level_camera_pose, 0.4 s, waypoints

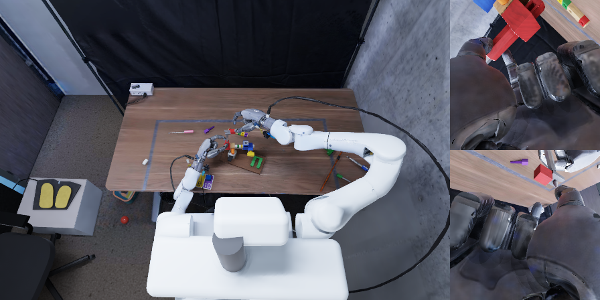R 27 1015 680, -54 84 -1, 9 4 -100, 29, tips -51 -146 239, -48 -182 239, -25 -147 137, -3 -149 133, 15 -155 126. L -21 1163 682, 96 18 22, -24 6 97, 17, tips -68 154 225, -69 180 226, -35 153 129, -16 156 127, 5 164 120. Camera 1321, -2 88 48, 100 2 0
R507754420446584499509504400029t500500500i500500500m500500500r500500500l500500500 L495791421596518522476506597017t500500500i500500500m500500500r500500500l500500500

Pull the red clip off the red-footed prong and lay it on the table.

R503766422441581497512504401031i500501500 L495791420596519522477507597000
